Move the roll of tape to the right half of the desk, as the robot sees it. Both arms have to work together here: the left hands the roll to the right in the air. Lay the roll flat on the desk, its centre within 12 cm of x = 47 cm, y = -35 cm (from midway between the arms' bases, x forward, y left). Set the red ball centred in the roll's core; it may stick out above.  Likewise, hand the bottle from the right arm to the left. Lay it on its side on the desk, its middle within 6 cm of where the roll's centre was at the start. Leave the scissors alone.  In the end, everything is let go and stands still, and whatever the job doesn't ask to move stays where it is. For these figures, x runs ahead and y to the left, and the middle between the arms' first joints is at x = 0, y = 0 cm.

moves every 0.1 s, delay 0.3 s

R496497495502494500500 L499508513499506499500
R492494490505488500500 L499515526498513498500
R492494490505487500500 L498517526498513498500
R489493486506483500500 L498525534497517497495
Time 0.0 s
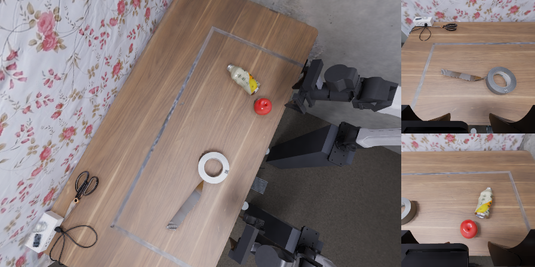C579 R581691325433568531542500591073 L527691213433567532543500590074

R488493483506480500500 L498528538496520496495
R489495485505482500500 L499526533496518497500
R488495483505481500500 L500528535496520496500
R487496482506479500500 L500526537497521497500
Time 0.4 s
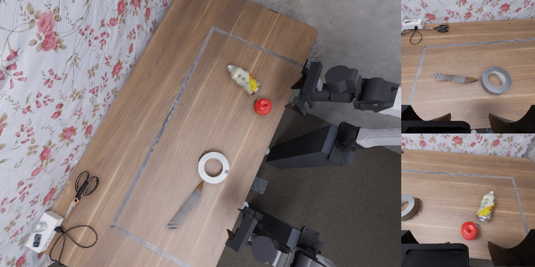C579 R579688323429565526530495595073 L526695222439568540555501584067

R488497483505482499500 L500522533497518497500
R487497482505480499500 L500524536497520497496
R486498482506479499500 L500524539497521497500
R488502485504482498500 L499521534498519498500
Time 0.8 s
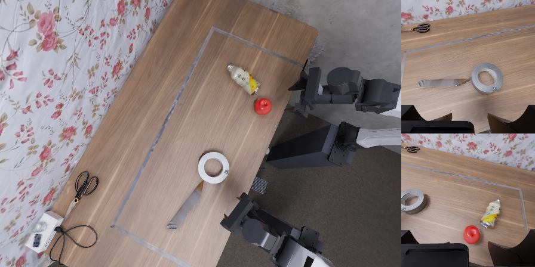C579 R576685319425563519515489598073 L526702231448572547568501574068

R487504483505481496500 L501524536498520498500
R487505482505479496500 L502527537497521497500
R489506483504482496500 L501522533497519498500
R491507482504481495500 L502524534497520497496
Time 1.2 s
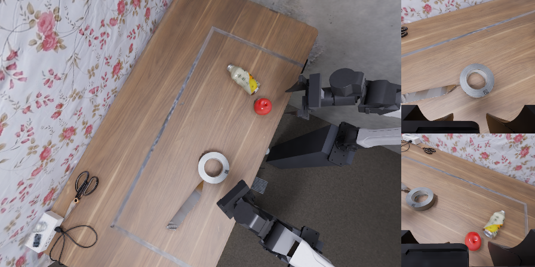C579 R573682316421561512502484599073 L525706239456573552577501564062

R492508482504482494500 L503524531497519497500
R492509482504482494500 L503524531497518497500
R497513484502486493500 L506523522497514496500
R501516487500489492500 L507522518497513496500
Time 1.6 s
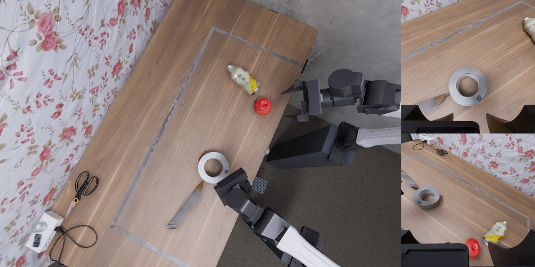C579 R569678313419558504488477596073 L524710249465574557586502550056

R502517489499491492500 L506520515497512496500
R502517490499492492500 L505520516497512496500
R502517491498493492500 L508521514497511496500
R502517491498494492500 L510522511496510495500
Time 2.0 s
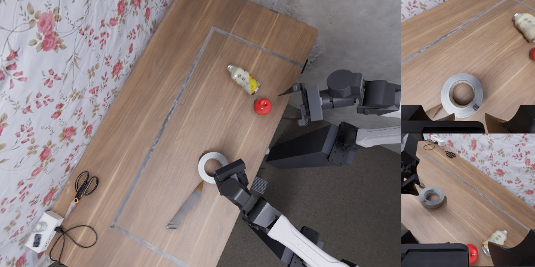C579 R567677311418558499480473594073 L523713255471575560591502541057

R502517491498494492500 L511522509496509495500
R502517491498494492500 L509521510496509495500
R502515492498495493500 L510522509496509494500
R502509494499496496500 L510521507496508494500
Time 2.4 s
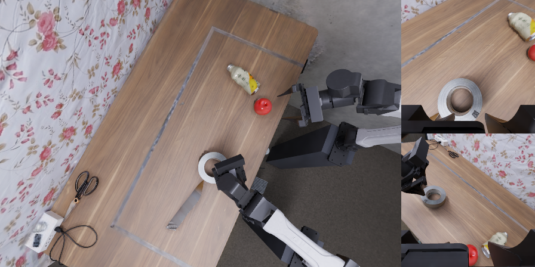C579 R567678310420560496475473593073 L522715259475575562594503535057

R502504496500498498500 L512521503495507494500
R501502497 L513520500495506494500
R501502497 L512519499495505494500
R501502498 L512519499495504494500
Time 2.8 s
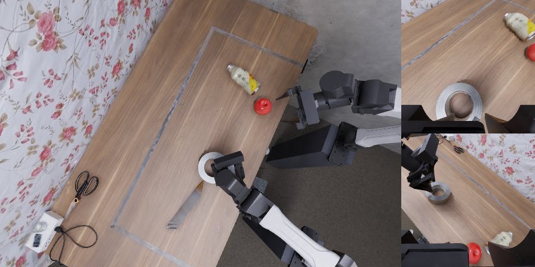C579 R567680309422562494472474592073 L522716262477574563595503532057

R501502499 L512519499495504493500
L512518498495504494500
L509513498497503495500
L505505498
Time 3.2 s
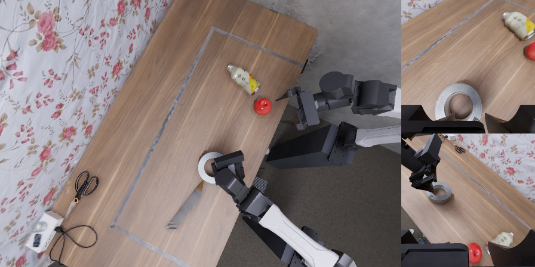C579 R567681308423563493471475592073 L523718262480576562596501529057

hold
hold
hold
hold
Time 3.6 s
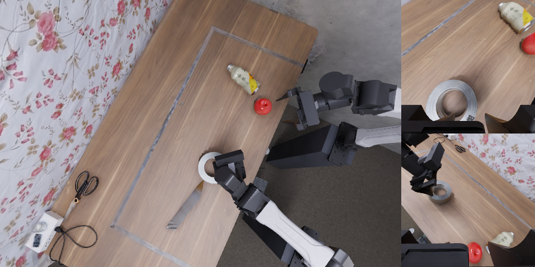C579 R567681308423563493471475592073 L525720262485578561596498527057

L499513506
L499527512
L499533515
L499543517
L497546515
L494541512501497502500
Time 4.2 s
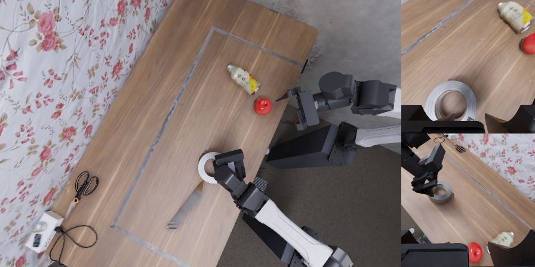C579 R567681308423563493471475592073 L526726264486579560597498525057

L493534508502496503500
L492521506502496504500
L492511505502496504500
L492506505502496504500
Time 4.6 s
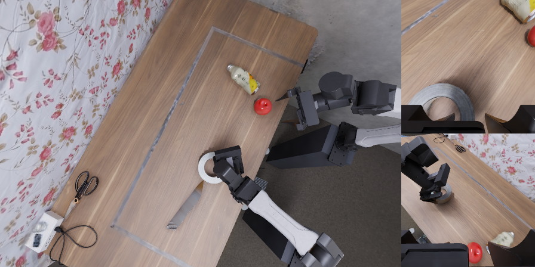C579 R567681308423563493471475592073 L527737267489580559597496523057

L494505503501496503500
L495506501500496502500
L496507500500495501500
L496507500500496501460
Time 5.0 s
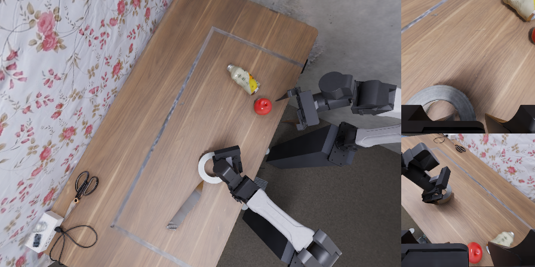C579 R567681308423563493471475592073 L526738268487578561597498523057

L497507499500496501460
L499507499499497501472
L501505499499499500490
L502505498499500499491
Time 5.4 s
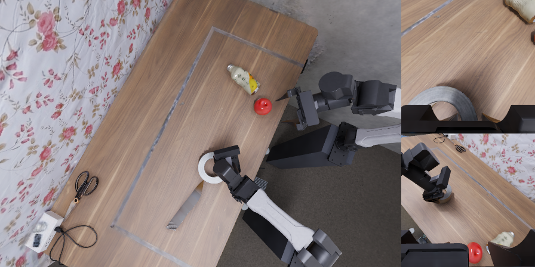C579 R567681308423563493471475592073 L524739268484578561597499526027

L503505498499500499491
L503490498
L503475497
L503461497
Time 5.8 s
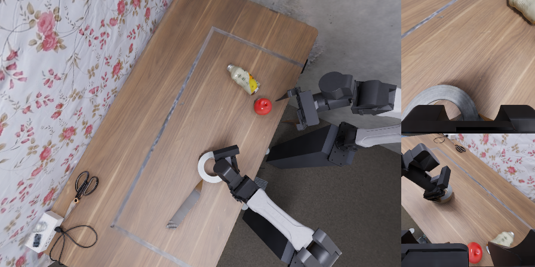C579 R567681308423563493471475592073 L524738269483577561596500528027

L503459497
L504446500
L502432503503501502490
L501419505504501504490
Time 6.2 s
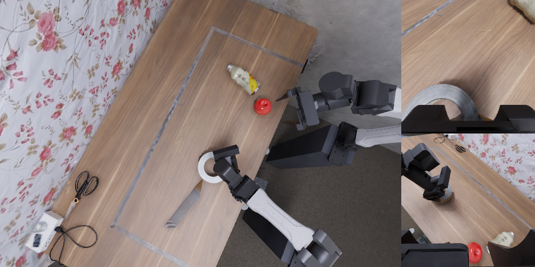C579 R567681308423563493471475592073 L525738267485580558596497528026

L496423508506501506490
L493430509508501509490
L492439507509501509490
L501434505509507513490
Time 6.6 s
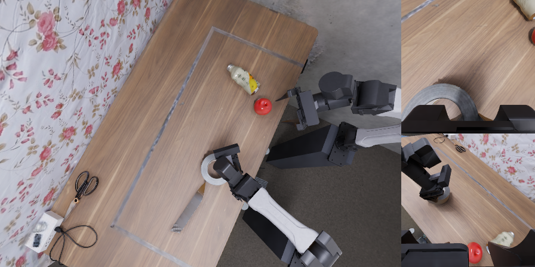C579 R567681308423563493471475592073 L528732266490584554596493528026

L507424507510513518490
L504424508511512519490
L511424508512516522490
L517430504511519523490
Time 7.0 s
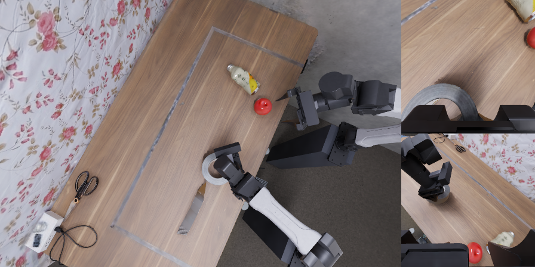C579 R567681308423563493471475592073 L530729266491584553596494526026

L523436502510522524490
L524435505511524526490
L523432507512525527490
L521429508513525528490
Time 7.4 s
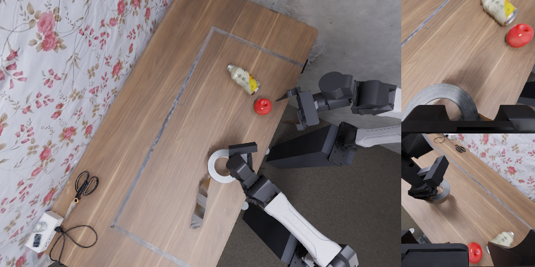C579 R567681308423563493471475592073 L540720266492581558600505508026

L520429508514525529490
L521431506514524529490
R495496493502494500500 L523433505513524528490
R490492486504489500500 L523433506513524528490
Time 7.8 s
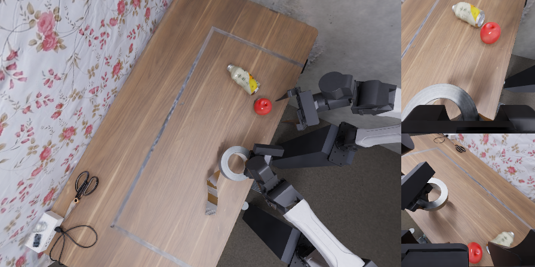C579 R567681308423563493471475592073 L551712266495578562597519484026

R485488478506482500494 L515438506513520525490
R484487473507478500494 L508444504512515521490
R484488471508475499495 L499452501511509516490
R485490470509474498500 L494457501510505513490
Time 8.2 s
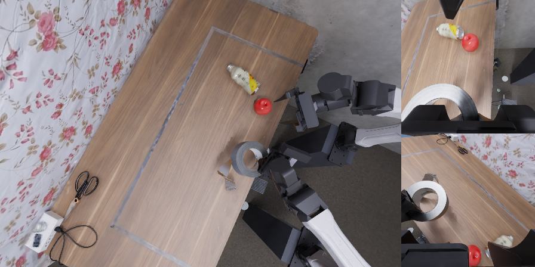C579 R563678305423562489464471589070 L560705267497575566588533466026

R486491470509474497494 L493459501510504512490
R488492470509474497500 L493458501511504511490
R495498479506481496500 L494458502511503511490
R498500481506483496500 L494457502511503511490
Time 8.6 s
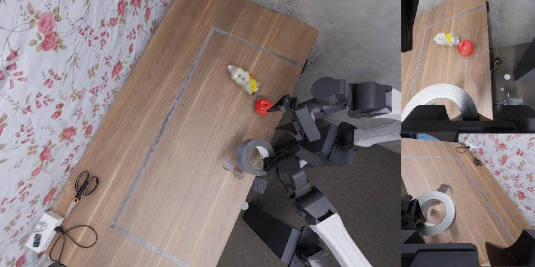C579 R554671295427563474442462572062 L561704267497575566585537462026

R499501483506484496500 L494459503511502510490
R496499482506484496500 L494465503509502508490
R498501486504487497500 L495476505507501505490
R501503489503489496494 L495485507505500503490
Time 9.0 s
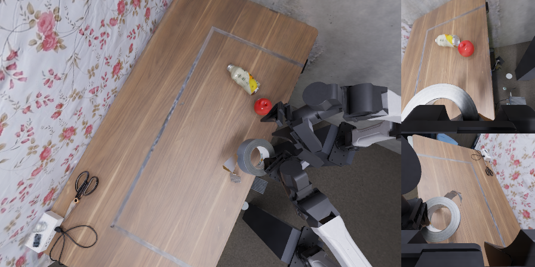C579 R551668290431565467432458560060 L561699267495573569582542461026

R503505491503491496494 L497490507504500502490
R501503490502491496500 L497492506503500501490
R500503489502491497505 L497492506503500501490
R500503490502492496500 L497494505
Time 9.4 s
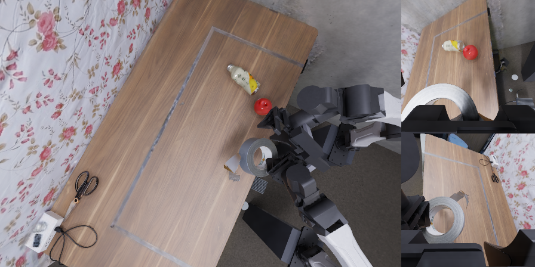C579 R548666286435567462425455549052 L561695267494570571580546462026

R501503491502492496500 L498498504
R501503491502492496500 L499502502
R503505493501494496500 L500503501
R505507495500496496500 L500503501
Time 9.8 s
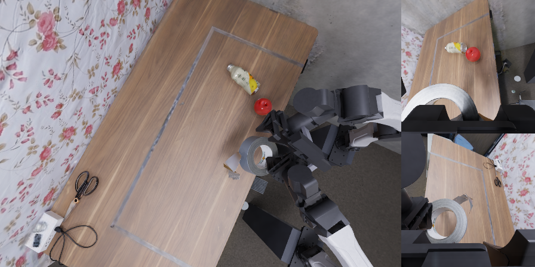C579 R546664284438567460422454543054 L560693268493568573579548463026

R506508497500497496500 L500503500
R504507498500498497500 L500503500
R504507498499498497500 L500504500
R503506498499499497500 L500504500
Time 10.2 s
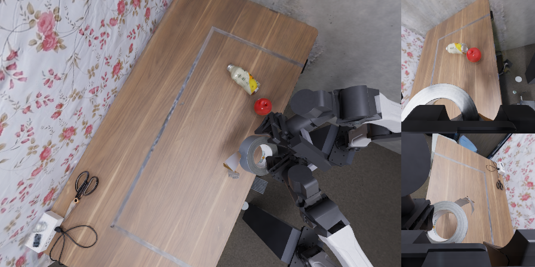C579 R546664283440568459420454539054 L560693268493568573579549463026

R503506498 L500503500
R502506499 L500504500
R501505500 L500504499
R500504500 L500504499
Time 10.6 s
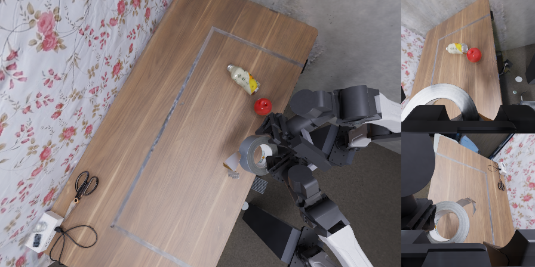C579 R547664282441569458419455538054 L560692268493567574579549463026

R500504500 L500504500
R500504500 L500504500
R500503500 L500503500
R500503500 L500503499
R499501500 L500503499
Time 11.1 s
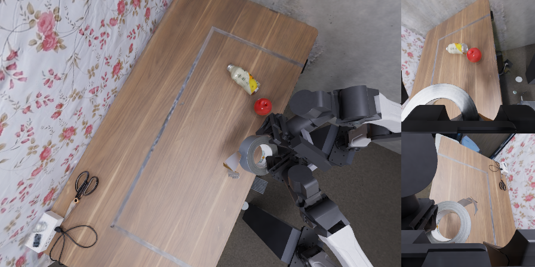C579 R547665282442569457419456538054 L560692268493567574579549463026

L500503499
L500503499
L500502499
L500502499
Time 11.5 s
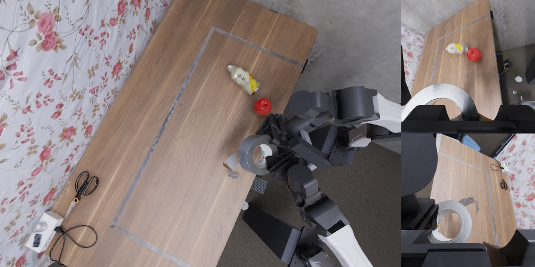C579 R547666282443570457418457538054 L560693268493568573579549463026

L500502499
L501502499
hold
R500498500 L501502500
R500498500 L501502500
R500498500 L501502500
R491504490
R483510479
R482510480
R478516482
R478518489501504502500
R479516493501505502500
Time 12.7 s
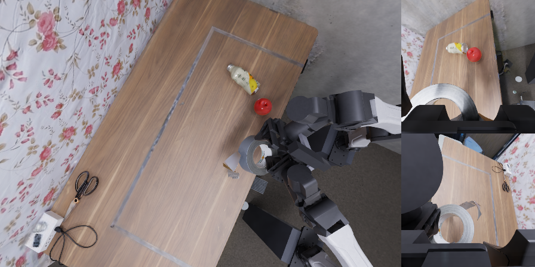C579 R545667275445570454417457535054 L560693268493568573579549463026

R481515498501505503500
R483511503501505504500
R485512507501505504500
R489505508501504505500
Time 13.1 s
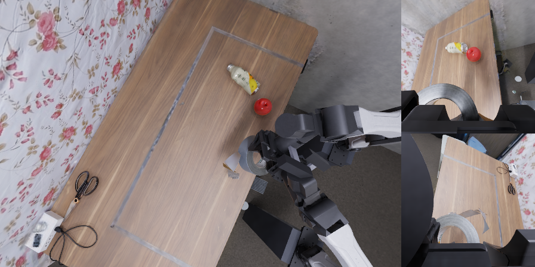C579 R541675271447571454415459535054 L560693268493568573579548463026

R490500508501504506500
R491496509501504506500
R492494510501504506500 L500497500
R492494510501504506500 L500497500
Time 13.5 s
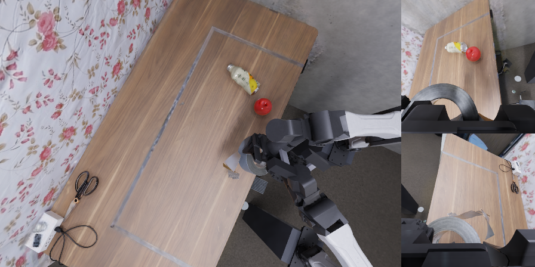C579 R539681271448572455415461535054 L560694268493568573579548463026

R492496510501504505500 L500497500
R494495510501504505500 L500497500
R494493509501504505500 L500497500
R495492509501503505500 L500497500
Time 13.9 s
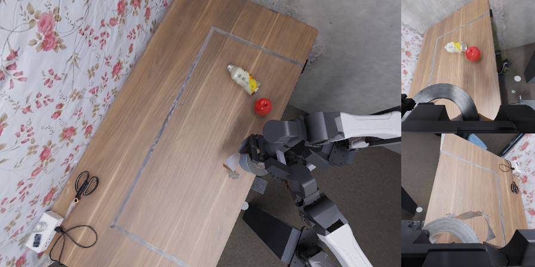C579 R538683270447572455415460535054 L560694268493568573579548463026

R496491509501503505500 L500497500
R496491509501503505500 L500497500
R496491509501504505500 L500498500
R498490509501503504500 L500497500
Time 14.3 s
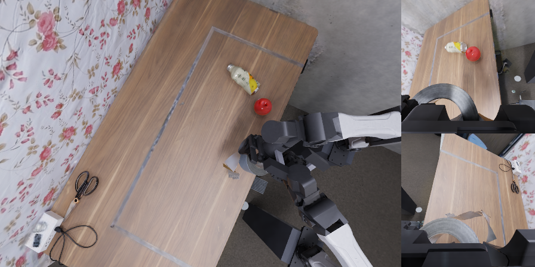C579 R537683270447572455416460535054 L560694268493568573579548463026

R499489508501503504463 L499498500
R501488506500502503463 L500498500
R501490504500502503477 L500498500
R501493501499501501487
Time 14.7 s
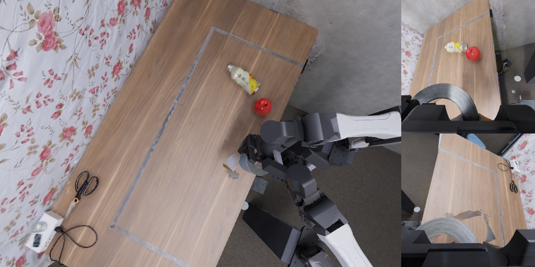C579 R536684272445571456417458536041 L560694268493568573579548463026

R501494501499501501487
R501494500499501501487
R501494500
R501495500
